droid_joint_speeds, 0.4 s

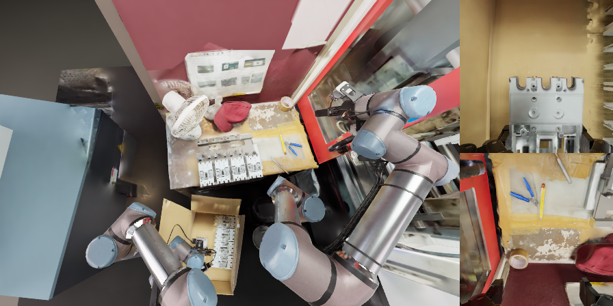R joints 45 -126 110 -96 -70 -42, 381 -516 415, 48 0 -87, -1 100 -1, 88. L joints -47 -31 141 -200 -90 59, -148 125 -251, 0 0 -100, -26 -97 0, 75. Camera 76 -3 974, 31 -14 -94, -17 -98 8

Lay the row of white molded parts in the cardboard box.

[0.00, 0.00, 0.00, 0.00, 0.00, 0.00, 0.00, -0.01, 0.04, -0.02, -0.03, 0.00, -0.01, 0.61]
